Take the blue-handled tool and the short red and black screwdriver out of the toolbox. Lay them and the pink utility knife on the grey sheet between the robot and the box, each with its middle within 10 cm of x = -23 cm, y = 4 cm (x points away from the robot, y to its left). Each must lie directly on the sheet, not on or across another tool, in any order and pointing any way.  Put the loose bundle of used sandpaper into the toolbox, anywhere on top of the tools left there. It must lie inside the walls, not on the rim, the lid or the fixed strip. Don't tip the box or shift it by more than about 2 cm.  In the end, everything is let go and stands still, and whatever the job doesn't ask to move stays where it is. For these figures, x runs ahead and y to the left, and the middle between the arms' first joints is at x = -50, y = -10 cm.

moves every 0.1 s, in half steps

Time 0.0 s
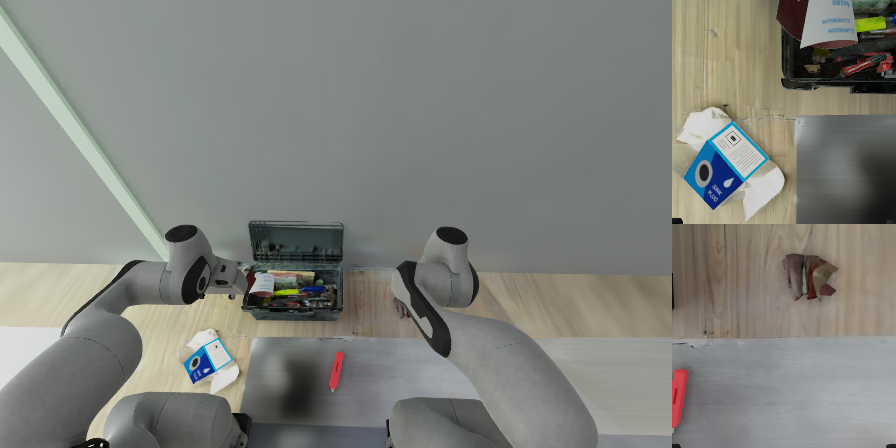C548 R568705355498600497600502495079e564617242 L415707358500600497600500498077e414618245

R474510511501500503500
R446520521500498504500
R430528526501498507500
R414538531498498508500
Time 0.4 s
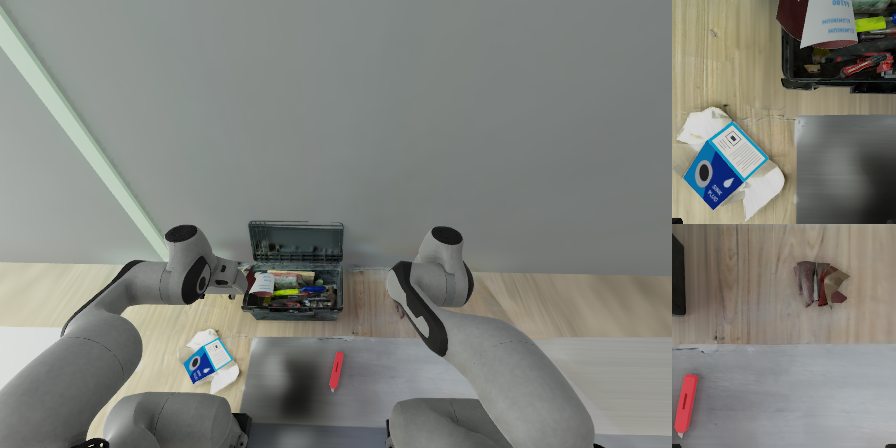C548 R563706357496600499600504496078e564617244 L415707358500600497600500498077e414618245

R407546535495500509500
R405550538494500511500
R427540532494500508500
R428538534494500508500
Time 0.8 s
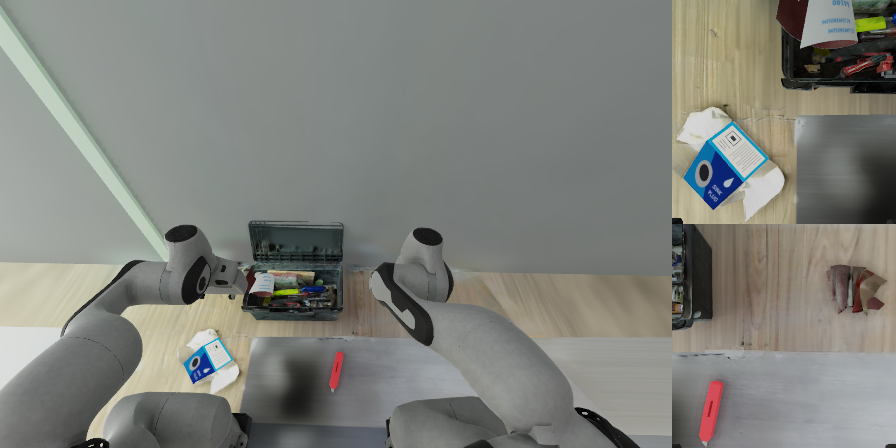C548 R552711361492600499600508498078e565614251 L415707358500600497600500498077e414618245

R422538536495500509500
R411540541497500510500
R426534534496502507500
R423538534494502508500
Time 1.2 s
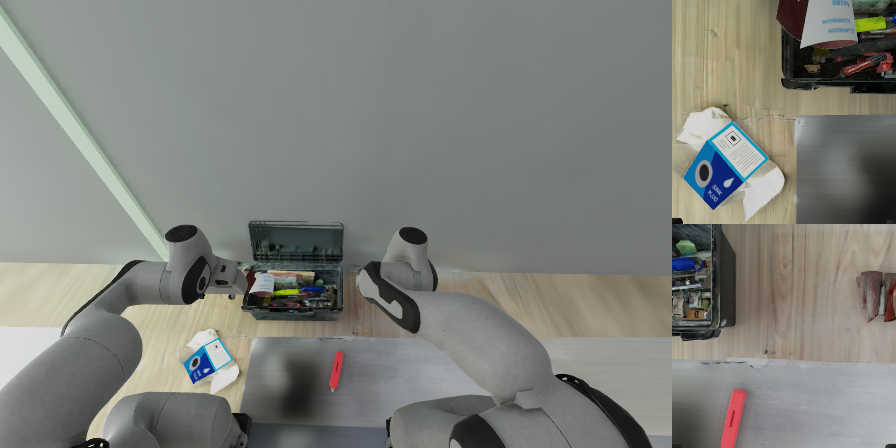C548 R542715365489599500599511499078e565612259 L415707358500600497600500498077e414618245

R420538537495502509500
R409542540494500511500
R427536532495500509500
R422540533494500508500
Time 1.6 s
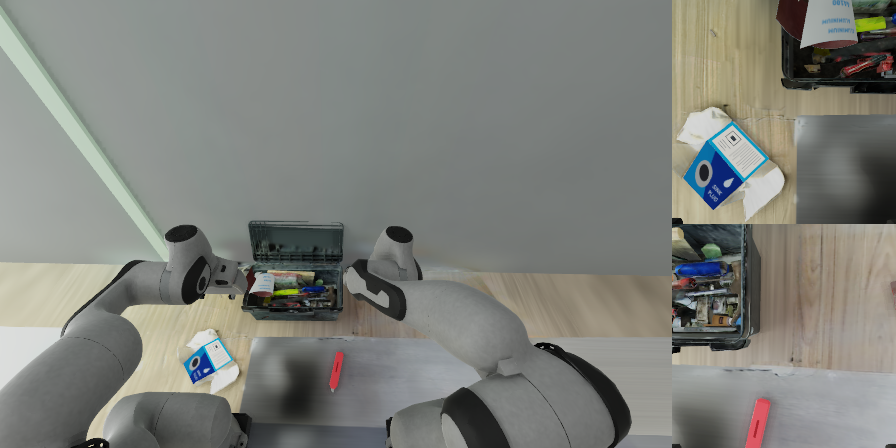C548 R533718368485599499599515500078e563611266 L415707358500600497600500498077e414618245

R418540536495502509500
R407542539495502509500
R424538533496502507500
R422540533496500507500
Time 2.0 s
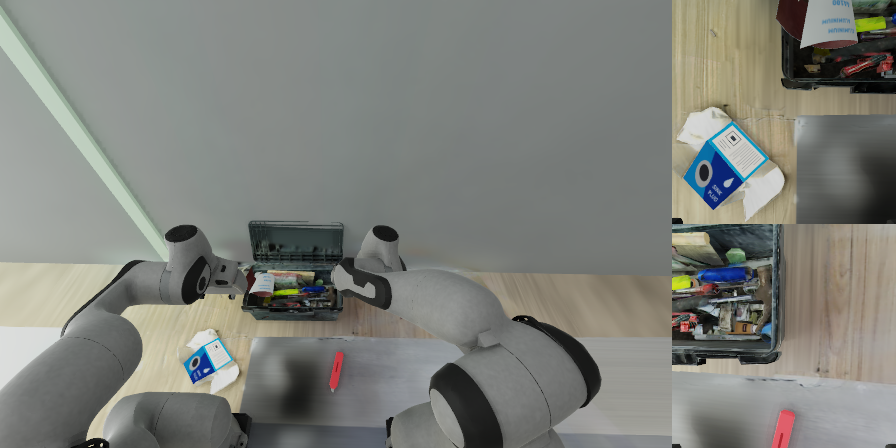C548 R522722373481598499598519501078e561611276 L415707358500600497600500498077e414618245

R419542534495500509500
R408544538496500512500
R425538531495500509500
R422542533495500509500
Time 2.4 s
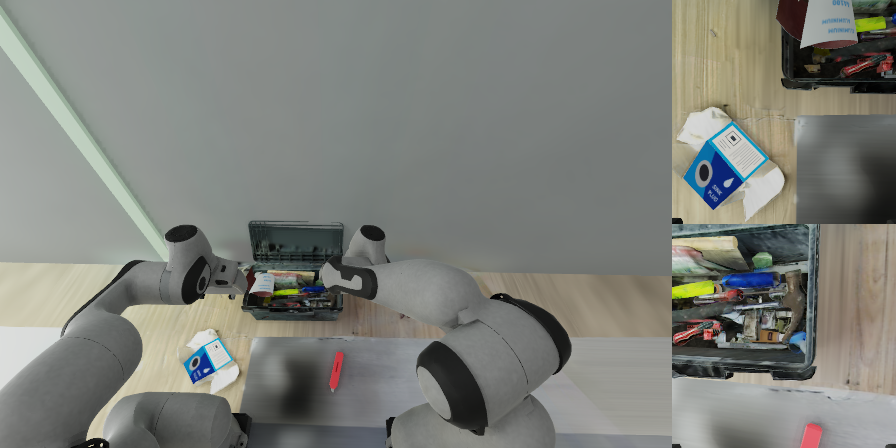C548 R511726377477597499597523502078e558612285 L415707358500600497600500498077e414618245

R418542536495500509500
R413542538497500510500
R424538533496500507500
R431538527496502507500
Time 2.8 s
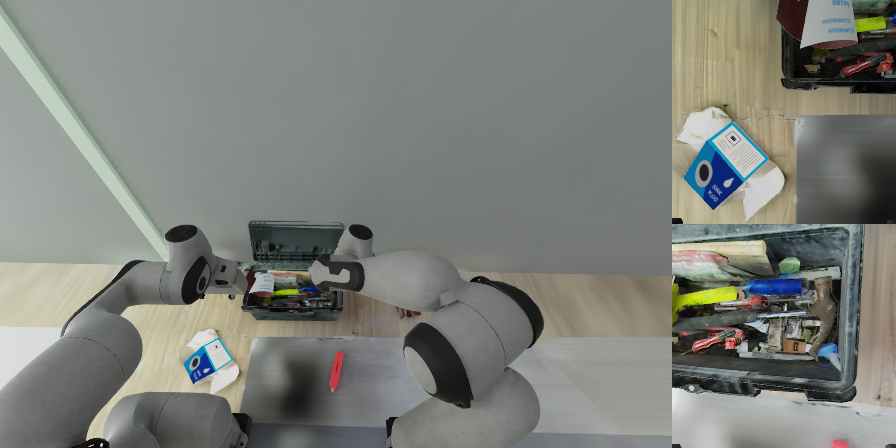C548 R502730381474597498597526503078e555614293 L415707358500600497600500498077e414618245

R440534525496502507500
R446530521496502507500
R450528519496502507500
R456524515497502505500
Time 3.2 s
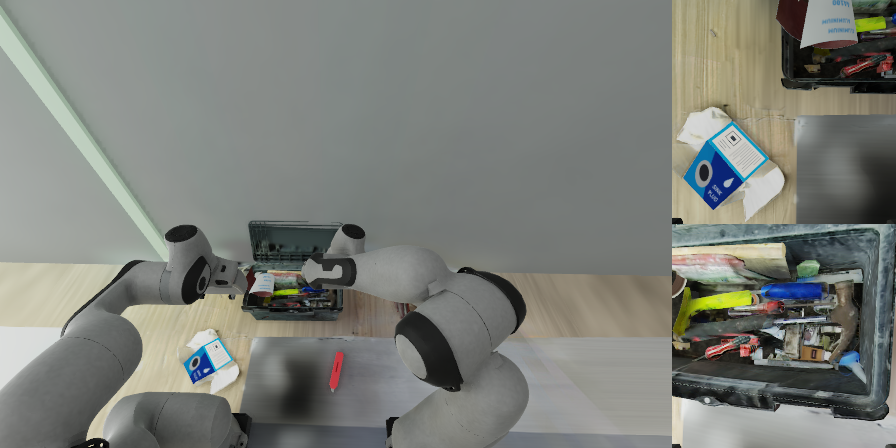C548 R496732384472596498596528504078e552616299 L415707358500600497600500498077e414618245

R461522514497502505500
R465522511
R467520512
R467520512
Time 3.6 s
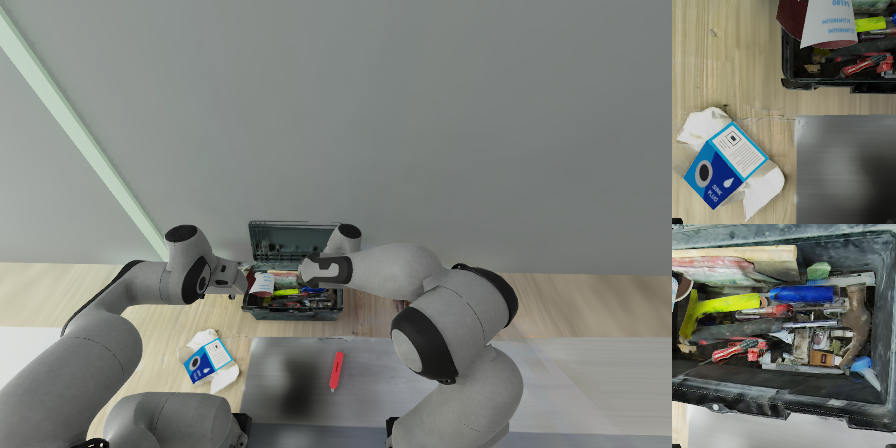C548 R493733385471596498596529504078e551617301 L415707358500600497600500498077e414618245

R468520510
R473520508
R478518504
R482516504
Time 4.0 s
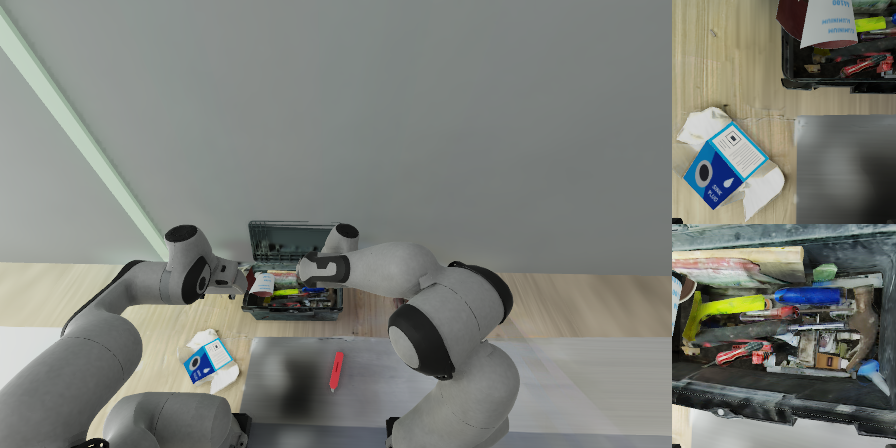C548 R491734386471596498595529504078e550618303 L415707358500600497600500498077e414618245

R485514503
R485512503
R485512503
R486512502
